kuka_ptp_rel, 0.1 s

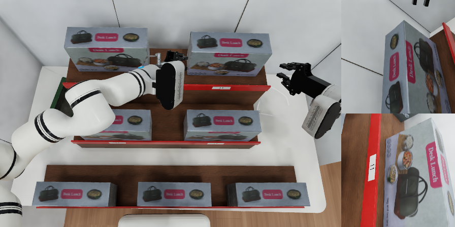R joints 15 55 -93 -85 -71 -44 -288, 511 -331 371, 76 41 -51, 56 0 83, 23. L joints -66 -84 112 89 123 56 219, 523 -39 384, 61 -56 -56, -67 1 -75, 24. Camera 161 13 955, 35 -3 -94, 0 -100 3

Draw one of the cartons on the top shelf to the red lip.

R: PTP_REL {A1 1.12, A2 0.80, A3 -0.64, A4 1.43, A5 -0.20, A6 -0.04, A7 -0.67}
R: GRIP(23.5)
L: PTP_REL {A1 0.01, A2 -0.60, A3 0.25, A4 -1.60, A5 -0.18, A6 -0.97, A7 1.22}
L: GRIP(23.4)
